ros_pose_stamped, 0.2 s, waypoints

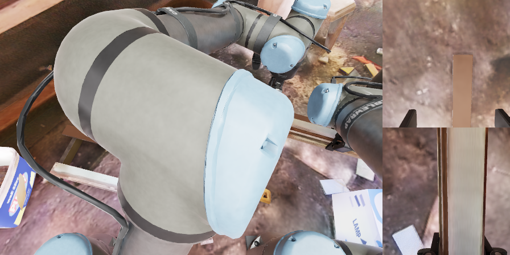R 309 -422 111, 0 0 -100, 94 -33 0, 44. L 479 -272 106, 0 0 -100, 95 -32 0, 88. Camera 6 1 701, 51 -2 -86, -1 -100 2
right_pose: {position: {x: 0.3094, y: -0.4219, z: 0.1106}, orientation: {x: -0.816, y: -0.579, z: -0.001, w: 0.001}}
right_gripper: {position: 0.0436}
left_pose: {position: {x: 0.4788, y: -0.2721, z: 0.1065}, orientation: {x: -0.813, y: -0.582, z: -0.002, w: 0.000}}
left_gripper: {position: 0.0876}

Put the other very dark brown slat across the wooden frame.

right_pose: {position: {x: 0.3084, y: -0.4229, z: 0.1111}, orientation: {x: -0.815, y: -0.579, z: -0.001, w: 0.000}}
right_gripper: {position: 0.0315}
left_pose: {position: {x: 0.4859, y: -0.3115, z: 0.1053}, orientation: {x: -0.814, y: -0.581, z: -0.001, w: 0.001}}
